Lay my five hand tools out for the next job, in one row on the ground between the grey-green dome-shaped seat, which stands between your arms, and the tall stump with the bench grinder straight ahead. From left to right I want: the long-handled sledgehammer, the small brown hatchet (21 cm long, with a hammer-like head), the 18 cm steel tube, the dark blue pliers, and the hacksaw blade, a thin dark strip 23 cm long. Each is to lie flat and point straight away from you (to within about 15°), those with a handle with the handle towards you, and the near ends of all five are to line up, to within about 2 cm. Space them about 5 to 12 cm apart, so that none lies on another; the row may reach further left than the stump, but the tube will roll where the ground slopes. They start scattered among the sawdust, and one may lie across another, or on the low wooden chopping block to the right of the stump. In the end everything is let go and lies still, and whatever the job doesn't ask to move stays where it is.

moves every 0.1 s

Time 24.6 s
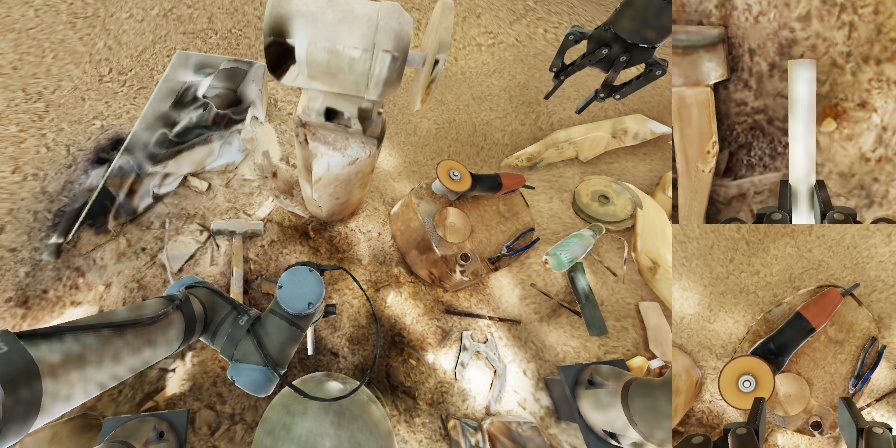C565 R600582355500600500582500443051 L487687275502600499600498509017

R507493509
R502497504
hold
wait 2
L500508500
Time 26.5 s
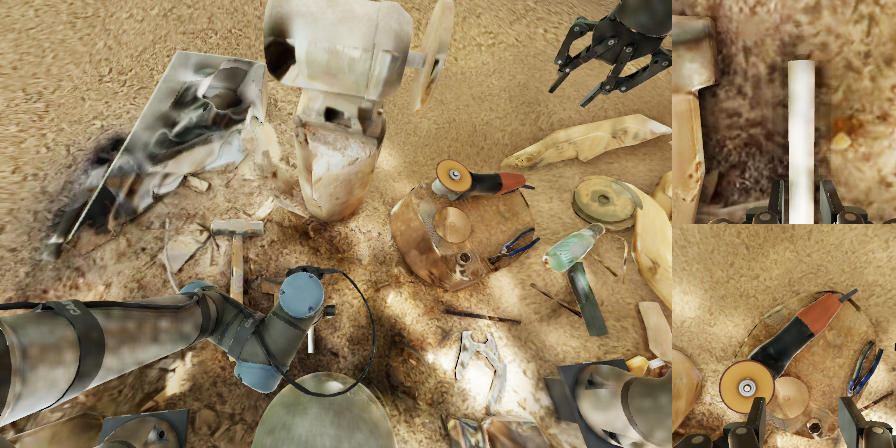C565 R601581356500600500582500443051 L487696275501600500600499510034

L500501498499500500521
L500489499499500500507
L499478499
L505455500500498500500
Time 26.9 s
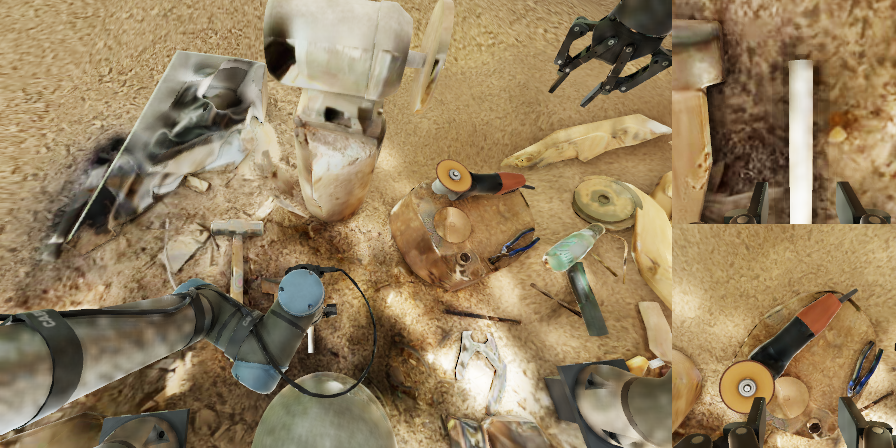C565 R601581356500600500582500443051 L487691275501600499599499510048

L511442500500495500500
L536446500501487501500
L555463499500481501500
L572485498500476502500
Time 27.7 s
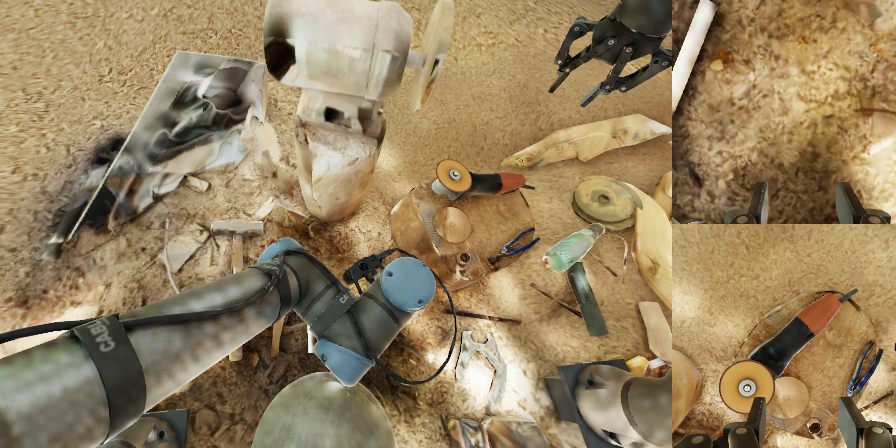C565 R601581356500600500582500443051 L525673276499600500585501553048

L575502497501475502500
L575502497501474502500
L576502498501474502500
L575502498501475501500
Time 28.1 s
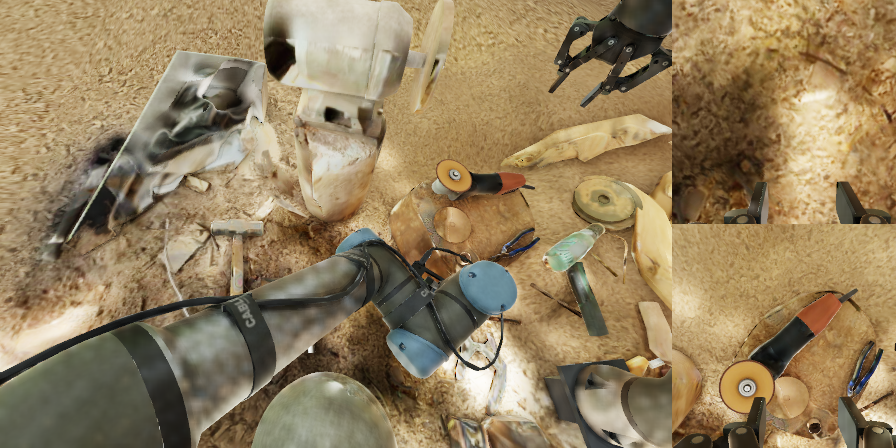C565 R601581356500600500582500443051 L556673276497600501560501580048

L575502498501475502500
L575502497501475502500
L575503498501474502500
L574503498502475501500
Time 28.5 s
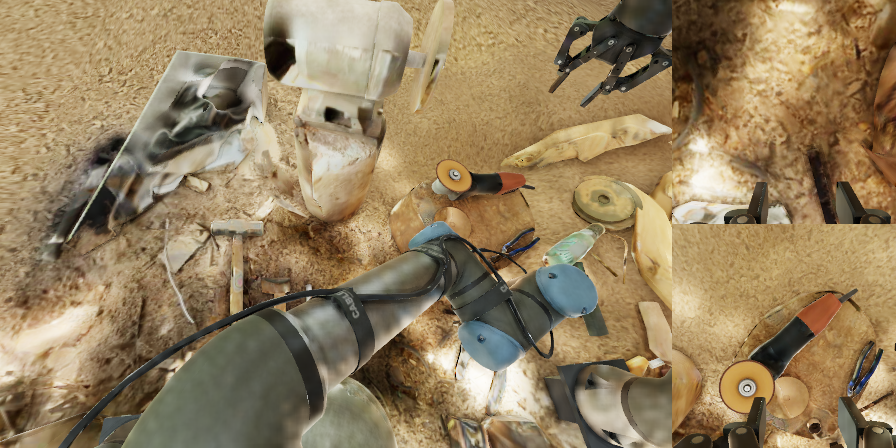C565 R601581356500600500582500443051 L583673276495600501532500595048

L574503498502476501500
L566508498501483501500
L558512498500490501500
L534519498500497501500
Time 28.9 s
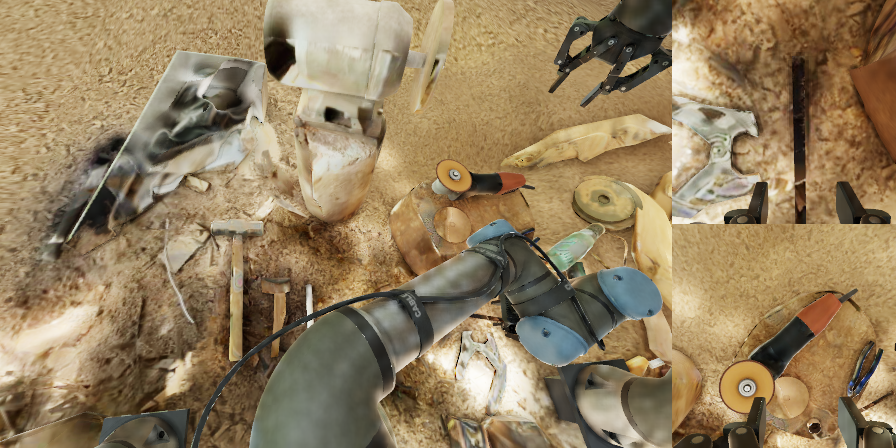C565 R601581356500600500582500443051 L605675276494600502513499599048

L518521497
L502517498
L501508499
L500502499
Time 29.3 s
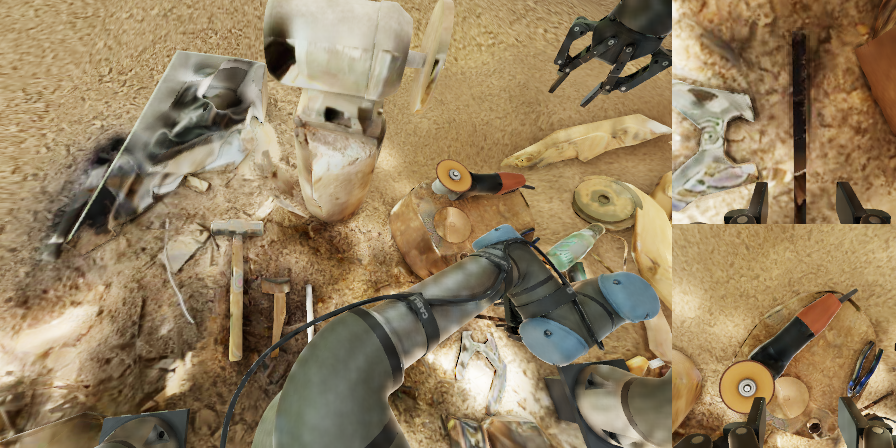C565 R601581356500600500582500443051 L609680276493600502513499599048

L500502499
L500502499
L499503498
L499503498
L499503498
L500502499
L500502499
L500502499
L499502499
L499502499
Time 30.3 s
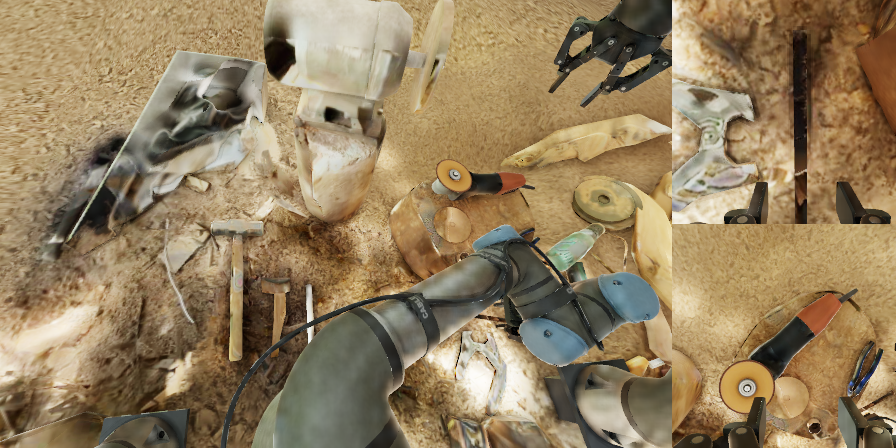C565 R601581356500600500582500443051 L609680275493600502513499599048

hold
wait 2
L504507500
L507514500499499499500
L513525499498499498500
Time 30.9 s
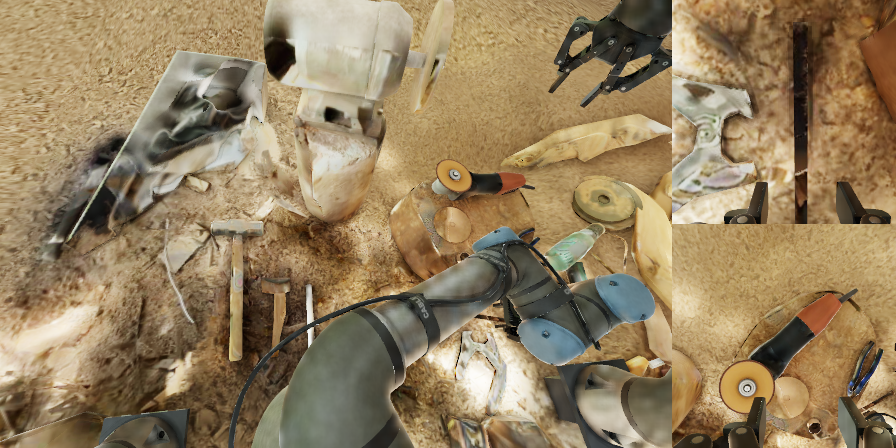C565 R601581356500600500582500443051 L611683275494600501512500599048

L516532499498499497500
L515529501
L512523500
L508515499
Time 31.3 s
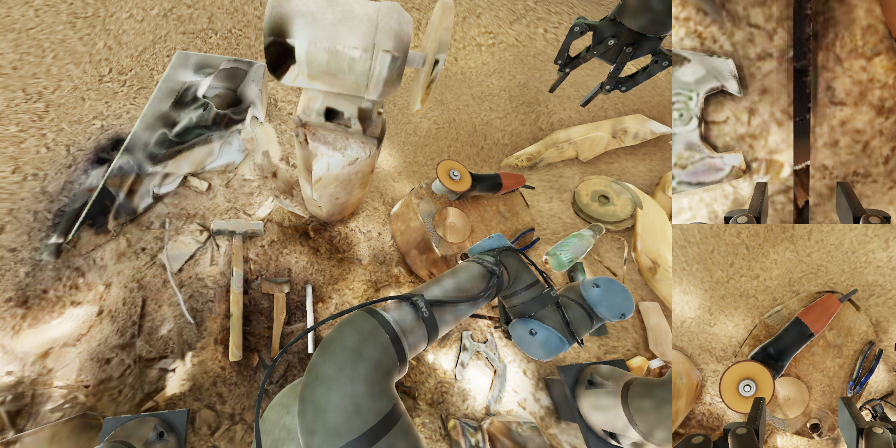C565 R601581356500600500582500443051 L616693275496600500512500599048

L506512499
L503506500
L502502500
L500501499
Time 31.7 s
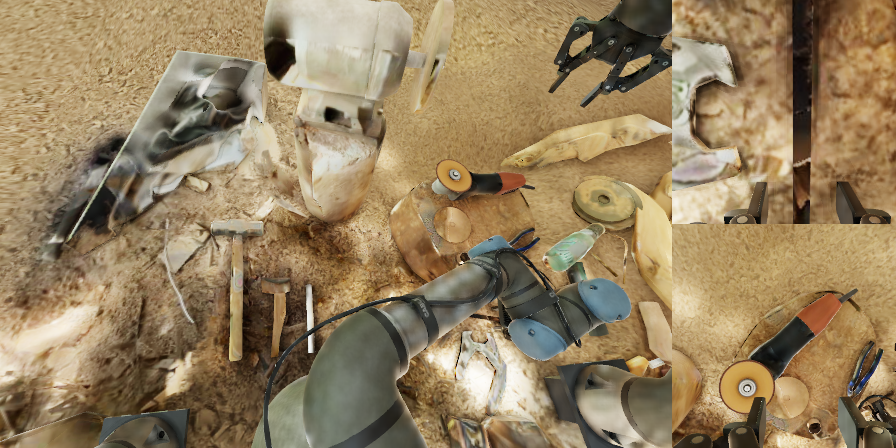C565 R601581356500600500582500443051 L617695275496600500512500599048

hold
hold
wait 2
L500502500
L500504500
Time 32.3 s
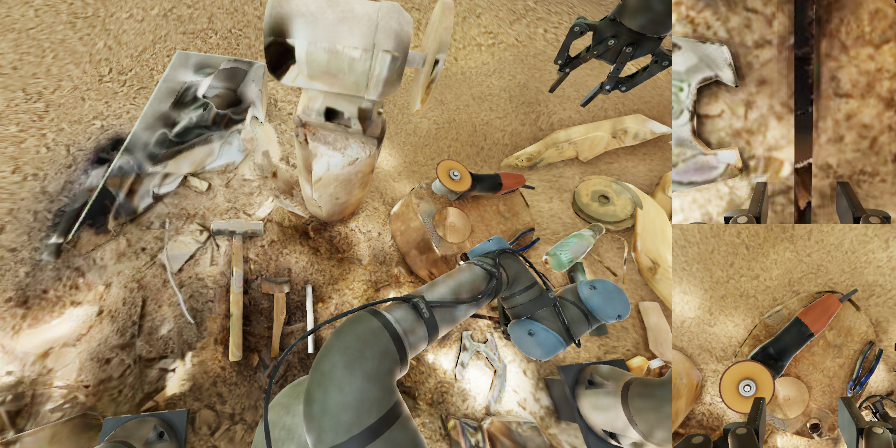C565 R601581356500600500582500443051 L617695275496600500512500599048

L500503500
L500503500
hold
hold
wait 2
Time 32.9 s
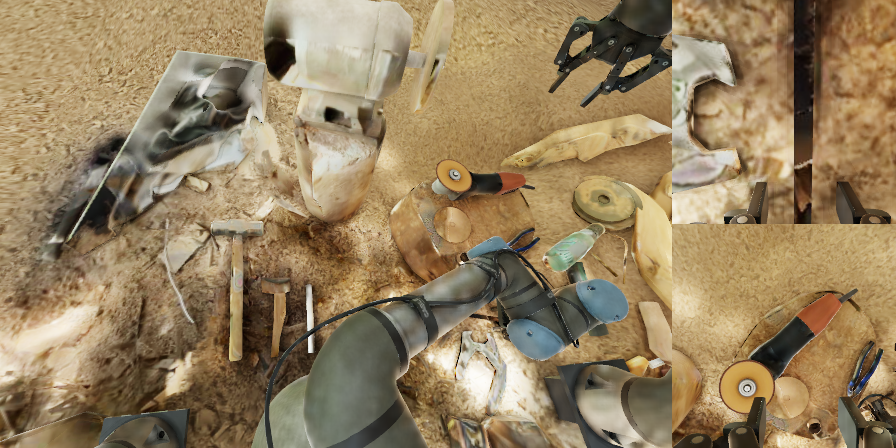C565 R601581356500600500582500443051 L617696275496600500512500599048

L500500500500500500460
L500500500500500500460
L500500500500500500460
L500500500500500500470
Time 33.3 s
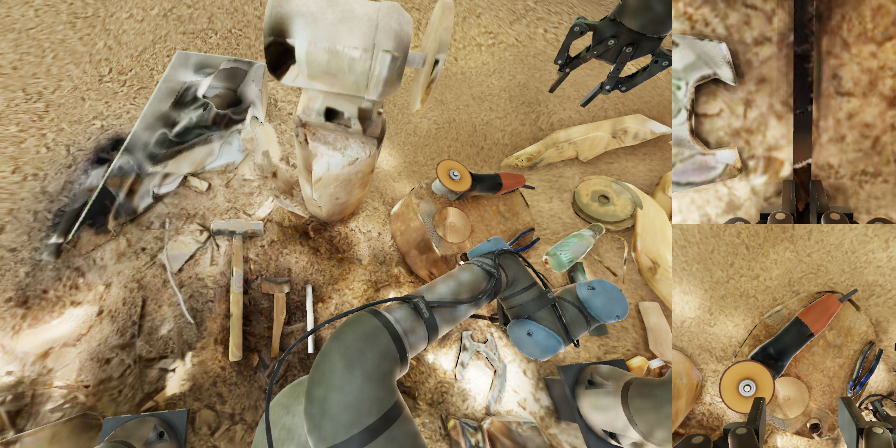C565 R601581356500600500582500443051 L617696275496600500512501599012

L499500501500500500487
L499500501500500500489
L499500500500500500489
L499500500500500500489
hold
